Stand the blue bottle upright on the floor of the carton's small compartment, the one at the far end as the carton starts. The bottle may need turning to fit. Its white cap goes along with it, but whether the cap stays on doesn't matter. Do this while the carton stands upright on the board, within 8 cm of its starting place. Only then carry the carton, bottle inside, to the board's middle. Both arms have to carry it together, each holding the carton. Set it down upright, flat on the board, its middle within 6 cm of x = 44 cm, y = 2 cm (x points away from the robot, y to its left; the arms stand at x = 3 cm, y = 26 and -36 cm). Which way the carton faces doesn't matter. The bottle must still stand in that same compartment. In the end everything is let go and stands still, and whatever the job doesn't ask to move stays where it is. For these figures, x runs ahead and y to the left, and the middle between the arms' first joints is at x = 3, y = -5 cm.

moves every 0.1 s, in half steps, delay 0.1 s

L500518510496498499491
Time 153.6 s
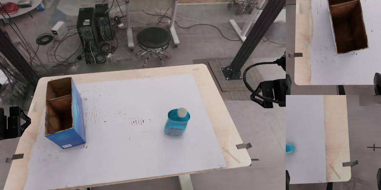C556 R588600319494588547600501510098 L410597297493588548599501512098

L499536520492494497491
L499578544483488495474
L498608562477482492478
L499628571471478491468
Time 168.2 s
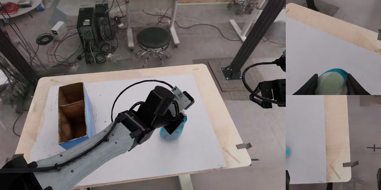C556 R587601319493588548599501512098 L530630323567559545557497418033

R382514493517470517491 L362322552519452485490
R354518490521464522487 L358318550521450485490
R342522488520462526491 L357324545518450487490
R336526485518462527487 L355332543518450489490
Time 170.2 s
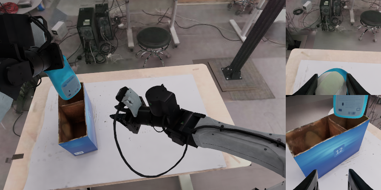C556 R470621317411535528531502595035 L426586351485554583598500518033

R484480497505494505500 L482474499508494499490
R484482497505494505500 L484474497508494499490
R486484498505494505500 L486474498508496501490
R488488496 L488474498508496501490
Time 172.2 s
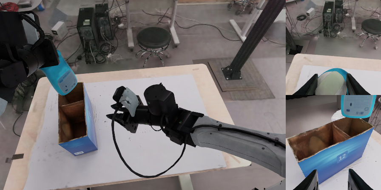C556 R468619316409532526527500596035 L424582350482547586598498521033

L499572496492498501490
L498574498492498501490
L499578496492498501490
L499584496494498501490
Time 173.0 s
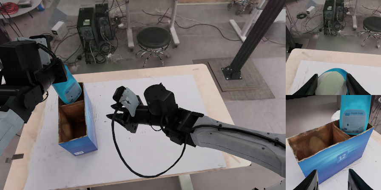C556 R468619316409531526527500596035 L424599350482547586598498522033

L501594492492500501490
L501594492492500501490
L503594494492500501490
L503594496492500501490
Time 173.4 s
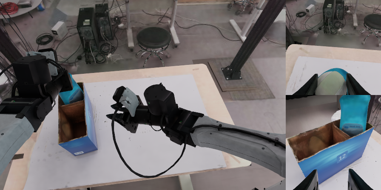C556 R468619316409531526527500596035 L424609350482547586598498522033

L501576494490500500490
L501578496488500500490
L502578498490500500490
L502588498488500500490
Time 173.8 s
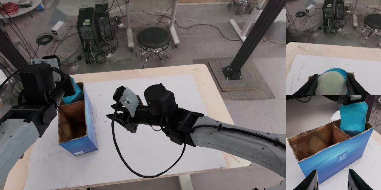C556 R468619316409531526527500596035 L424614350482546587598498522033

L502582498486500500490
L502582498486500500490
L502578498488500500490
L502580498486500500490
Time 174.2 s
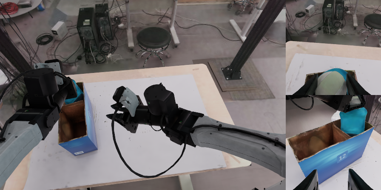C556 R468619316409531526527500596035 L424618350482545587598498522033

L502580498486500500490
L502578498486500500490
L503578496486500500490
L503574496486500500490
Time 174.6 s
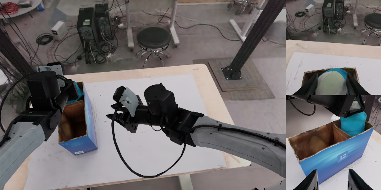C556 R468619316409531526527500596035 L424622350482545587598498522033

L503570496486500500490
L503564494486500500490
L503560494488500500490
L503558494488500500490
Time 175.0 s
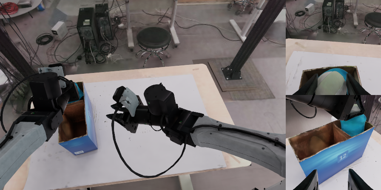C556 R468619316409531526527500596035 L424623351482545587598498522033

L501558494488500500490
L501558494486500500490
L501550494488500500490
L501530496492500501490
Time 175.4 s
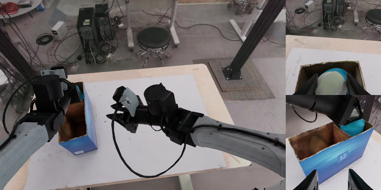C556 R468619316409531526527500596035 L424628350482548586598499522033

L500510498
L500504498
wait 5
L498502500500500500529
L498502500500500500529
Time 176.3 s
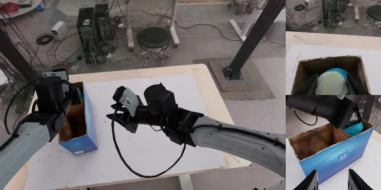C556 R468619316409531526527500596035 L424630350482550585598499522035

L500502500500500500524
hold
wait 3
R489504494499496496500 L503488492492500497500
R480506489499492492500 L505474485487500496500
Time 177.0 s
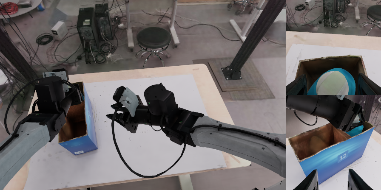C556 R468619316409532526527500596035 L423631349481551584598500522061

R457510479500480486500 L506436475477500492500
R437508465503470484500 L505398470474500488500
R411512449503458480500 L498404465468498483490
R399514439504450476500 L493422468467496478490
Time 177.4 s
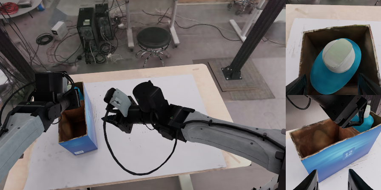C556 R462623314411542518520500598035 L423632341481574565597505522059

R391516434506444477500 L487462466458494475487
R391512434508442479500 L487494467450494473491
R403508439507446483500 L491506470452494474489
R414504443508450487500 L492502474460494475493
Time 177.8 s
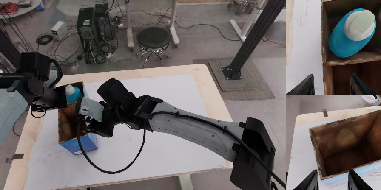C556 R445629306419558495495502600035 L419629330486593535597505525042

R436498455507460493500 L496492487473496479494
R451496464506468499500 L501490496483498483500
R472492475504478503500 L505486507496500489500
R485490481501484504500 L506484511503500492500
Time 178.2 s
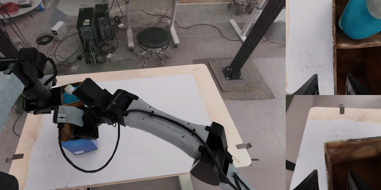C556 R435631300426565482477501597035 L417631325493599513596503528035

R493492483499490504500 L506482511507500493500
R497494483500492502500 L506482511505500495500
R497496483498492502500 L506484511505500495500
R496496485498494502500 L504484511507500495500
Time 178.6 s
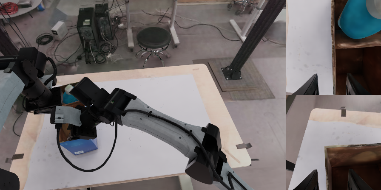C556 R434631300426564481475500597035 L417631325494599513596502528035

R496498485498494502500 L505488507505500495500
R498502489 L503492505
R499502494 L501492504
hold
